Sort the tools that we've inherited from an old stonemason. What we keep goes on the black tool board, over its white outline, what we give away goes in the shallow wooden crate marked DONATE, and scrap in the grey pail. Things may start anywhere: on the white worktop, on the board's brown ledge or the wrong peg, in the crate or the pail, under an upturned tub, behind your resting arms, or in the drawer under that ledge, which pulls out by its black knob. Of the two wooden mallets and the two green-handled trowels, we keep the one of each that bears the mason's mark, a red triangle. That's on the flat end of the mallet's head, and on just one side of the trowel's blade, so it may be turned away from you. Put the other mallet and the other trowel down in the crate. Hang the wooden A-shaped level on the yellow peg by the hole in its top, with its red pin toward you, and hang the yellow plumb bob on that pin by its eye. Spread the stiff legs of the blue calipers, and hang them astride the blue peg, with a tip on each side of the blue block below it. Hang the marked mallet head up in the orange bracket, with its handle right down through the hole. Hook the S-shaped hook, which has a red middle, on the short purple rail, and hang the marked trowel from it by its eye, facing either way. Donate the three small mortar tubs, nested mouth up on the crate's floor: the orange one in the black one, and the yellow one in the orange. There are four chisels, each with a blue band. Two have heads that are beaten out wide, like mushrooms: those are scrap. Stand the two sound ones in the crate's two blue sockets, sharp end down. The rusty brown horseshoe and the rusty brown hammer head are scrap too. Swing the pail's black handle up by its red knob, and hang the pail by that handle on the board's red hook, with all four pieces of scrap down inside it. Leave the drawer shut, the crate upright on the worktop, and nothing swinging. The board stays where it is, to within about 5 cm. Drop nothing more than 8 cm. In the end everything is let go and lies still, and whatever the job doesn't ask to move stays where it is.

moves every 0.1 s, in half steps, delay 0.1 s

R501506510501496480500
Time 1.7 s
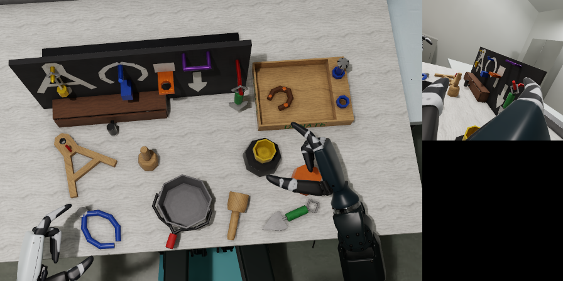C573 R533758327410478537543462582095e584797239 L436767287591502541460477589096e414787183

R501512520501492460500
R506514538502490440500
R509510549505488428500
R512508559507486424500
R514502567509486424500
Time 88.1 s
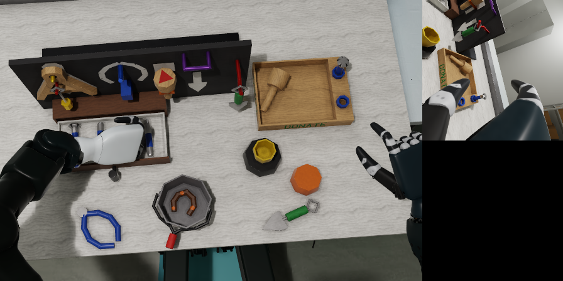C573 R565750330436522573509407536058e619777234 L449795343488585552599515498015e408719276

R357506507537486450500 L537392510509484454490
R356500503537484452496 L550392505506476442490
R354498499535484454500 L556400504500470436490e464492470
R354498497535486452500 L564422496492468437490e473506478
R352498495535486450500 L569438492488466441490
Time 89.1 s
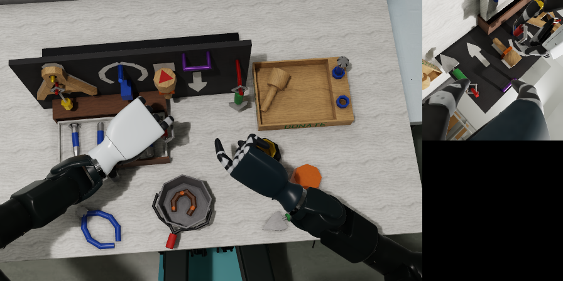C573 R502761330449533579425438477058e595776267 L476771341539584538560446559015e401726269

R438502504522492471500e474452559 L571498490465472448490e520580503
R468496504513494485500e494456540 L561502494467474452490e520582499
R490492505506498494500 L550506495467476454490
R503488508 L534504500474482464490
R502498502 L524498503482486473490
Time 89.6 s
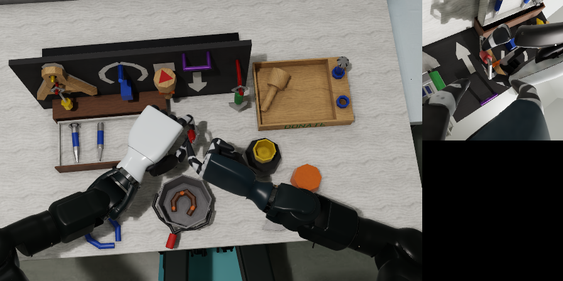C573 R494761330450533580419451469058e591769276 L488775339561576524528452583015e405740270

Re507484508 L512490507491490483490e508530495
Re507484508 L503484508501494492490e502518494
R502498502 L497480510504496494490
R502496502 L495482512504496496490
L497480512
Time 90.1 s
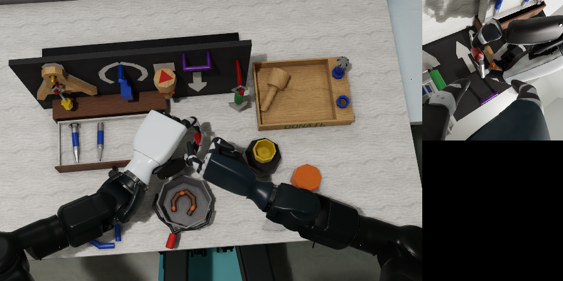C573 R494761330450532580418451469058e591768277 L491777338566572520521456587015e407745269

L497480512
L497484510
L498490506
L498492504
L500496502
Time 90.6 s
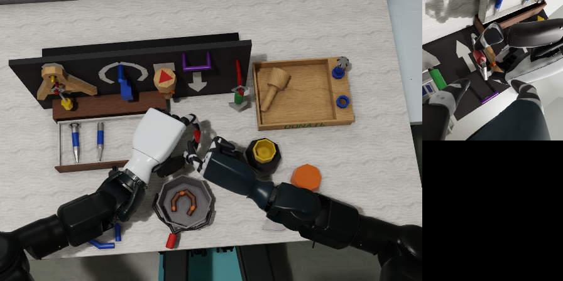C573 R494761330450532581418451469058e591768277 L491775339567571522519455587015e407745269

hold
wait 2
R496520508508502497500
R493538516515502491500
R489546515508500493500
R487540513
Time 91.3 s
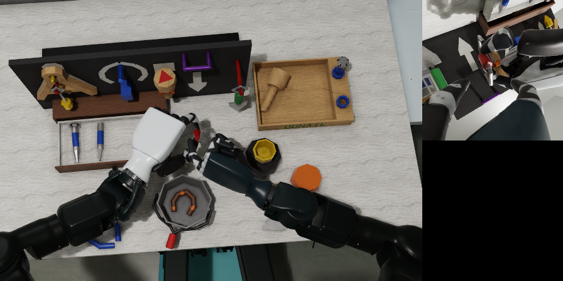C573 R494764333453529583416456468058e591768277 L491774339567571523519454587015e407745269

R487530513
R485530513
R490522507500500500479
R494516504500500500479
R496510502500498500474
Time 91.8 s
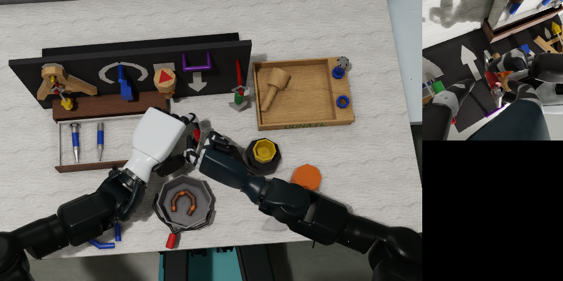C573 R492771336453529583416456468037e588771276 L491774339567571523519454587015e407745270

R496508504500498500483
R496506504500500500476
R498504502500500500484
R498504500500500498489
R498504500500500498489
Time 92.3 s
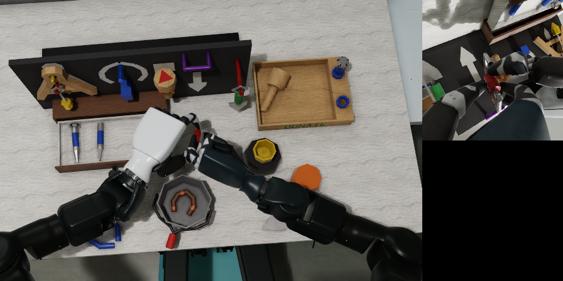C573 R492771337452529583416456467015e587771276 L491774339567571523519454587015e407745270

R500504500502500500489
hold
R500504500
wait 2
L500500500500500500514
L498500500500500500509
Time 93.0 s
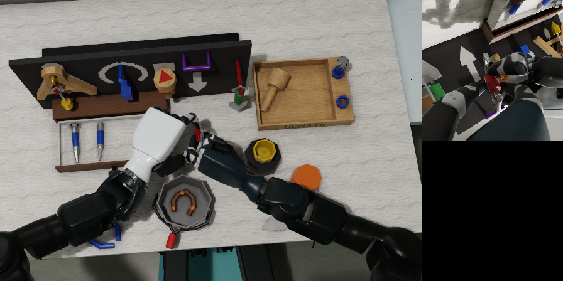C573 R492771337453528584416456467015e587771276 L491774339567571523519454587015e407745270

L498498500500500500515
L496498502500500500511
L498498502500500500507
R498496498
R498496500 L488498501
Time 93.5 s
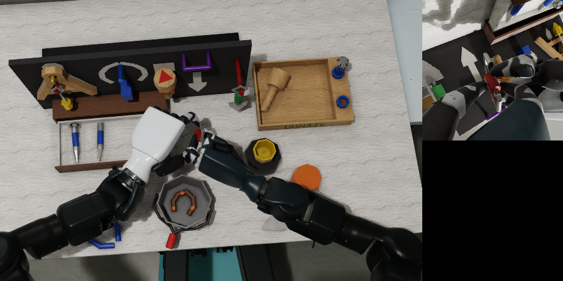C573 R492772337453528584416456468015e587772276 L491774340567571523519454587023e406745269

L476498502
L451496507e474504474
L437494512e466502470
L408492504497492490500
L390486495495488480500
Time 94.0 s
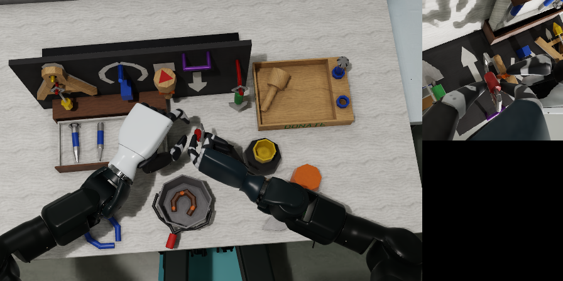C573 R492772337453528584416456468015e587771276 L483771340568569522519453586023e401744265

R495486518504498502490 L373478482498480474500
R492472536508498502490 L365476474500476472500
R490452562512500505490 L370472458500478474500
R489432577514500507490 L375472450502476476500e441500394
R491428574512500507490 L377468444503474480500e447494392
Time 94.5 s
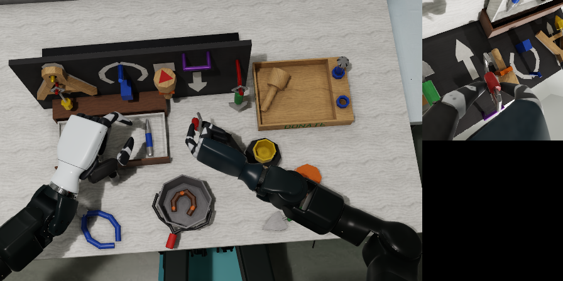C573 R491768344451524584417457464015e584769279 L455762335578552534494451587023e387742246

R494430564510500505490 L381468440505472480500
R497442546506498504490 L386468437507472486500
R502452536 L390468437507472490500
R501470520 L403474444506472496500
R501484510 L415480453508474501500
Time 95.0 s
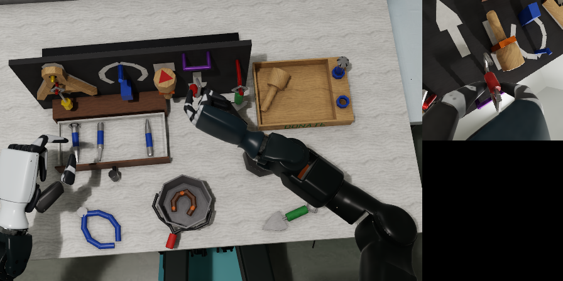C573 R490756356450518585419457461015e580761285 L428751322575537556468446578023e377737225

R500494502 L436488462506480502500
L450494473504484504500
L473500484500492502500
L488504493
L498506498
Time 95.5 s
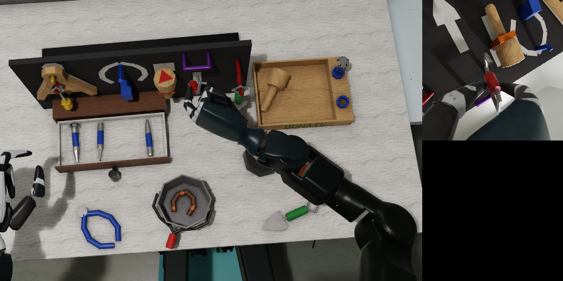C573 R490755357450518585419457461015e580760286 L416747316566534567459442570023e375730216

L498504498
L498504498
L500504498
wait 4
R502494504
R503488508
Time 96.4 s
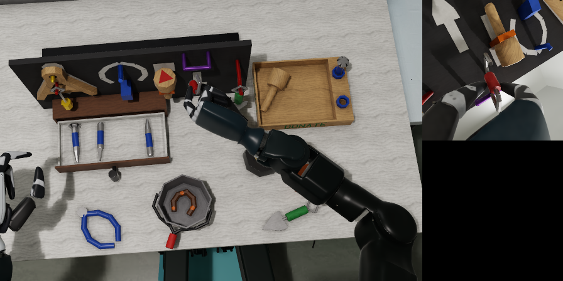C573 R490755357450518585419456461015e579760286 L416747316566535567459443571023e375730215

R503484512
R503484514
R503488514
R501492514
R499496514
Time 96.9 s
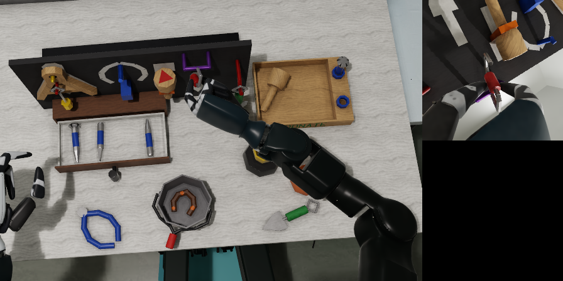C573 R491752360449518584419456461015e579758287 L416747316566535566459443571023e375730215

R499500516498500498490
R497504514
R493506512
R491508511
R491510511
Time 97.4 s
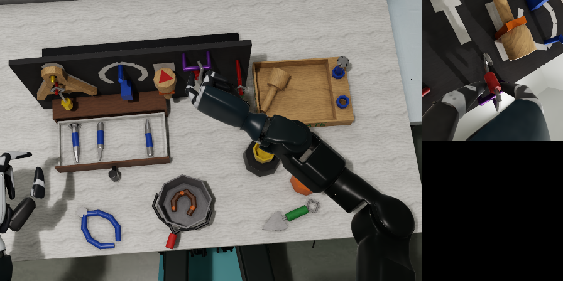C573 R491753363450520584418457462015e577757288 L416747316566535566459443571023e375730215

R491508511498500500490
R493510510
R494504506
R498504504
R500504502
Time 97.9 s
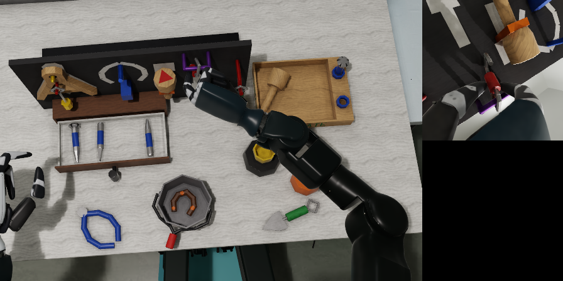C573 R490754365449520584419456461015e574756289 L416747316566535566459443571023e375730215

R502506502
R502506502
R502504502
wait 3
R500502500500502498514
R500500498500502498513
R500498494500500498523
R497494488500498500517
R497494490500498500510
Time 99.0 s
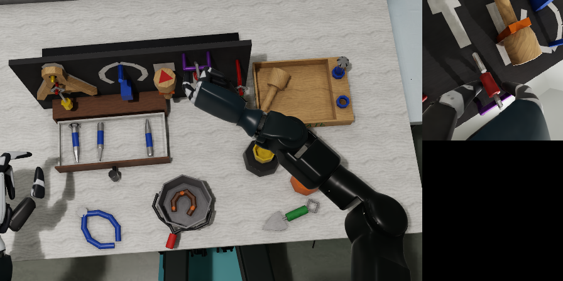C573 R490754365451521585418456463026e574756289 L416747316566535566459443571023e375730215

R498498494500498500505
R503496484
R506490472
R513486451
R518484437
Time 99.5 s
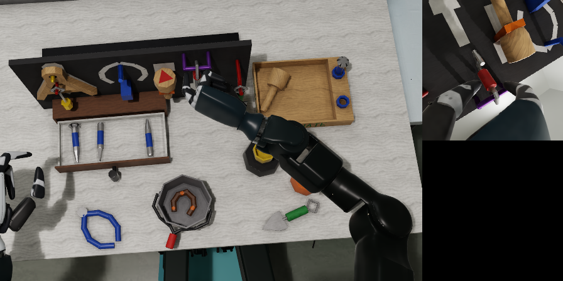C573 R490753362451521585418457463030e578757288 L416747316566535566459443571023e375730215

R539496418480506503500
R560508408458516503500
R577518399446522503505
R584524399442524502505
R588532403440524502507e574478475
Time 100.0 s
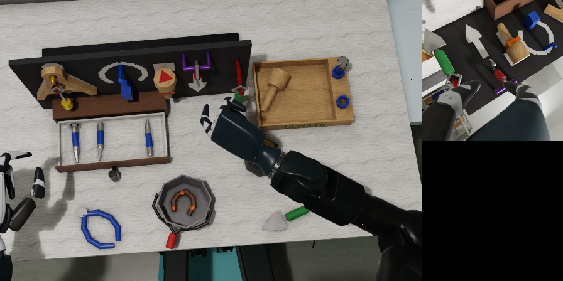C573 R504756341463552577416446496031e593759281 L416747316566535566459443571023e375730215

R590534409440526502507e572466476
R597536422442528498508
R595534428442528500506
R592548432440528502507
R590556436440528502507
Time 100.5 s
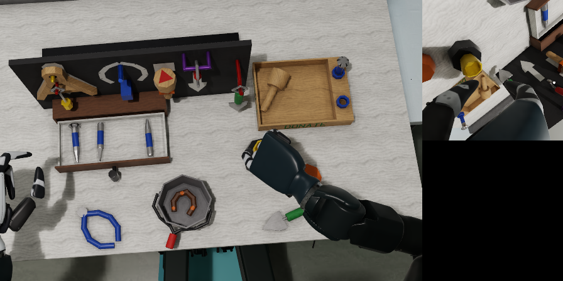C573 R525768321477587543422457545038e606755275 L416747316566535566459443571023e375730215

R586566439438530502506
R584572441438530502505
R569574448442528500500
R561574458446526501500e536492466
R540560466460520501500e527488478
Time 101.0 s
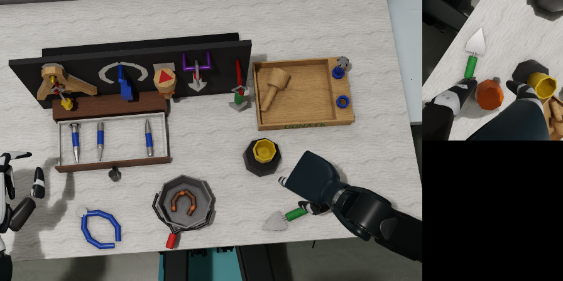C573 R541783308480598502435485575040e615755268 L416747316566535566459443571023e375730215

R533546478472516498500
R515522489486508499500
R504508494
hold
R498498496
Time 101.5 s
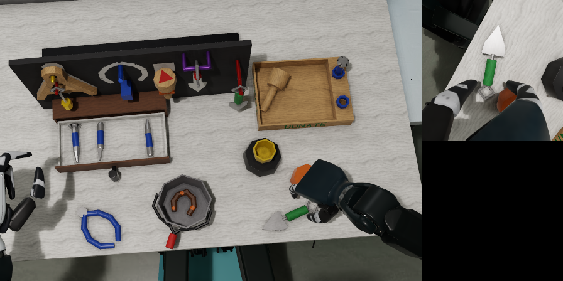C573 R546791304479597487443499582040e618755265 L416747316566535566459443571023e375730215

R498498496
R498498498
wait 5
R498516496
R496532494
R494540494
R494538494
R494532496
R494528496
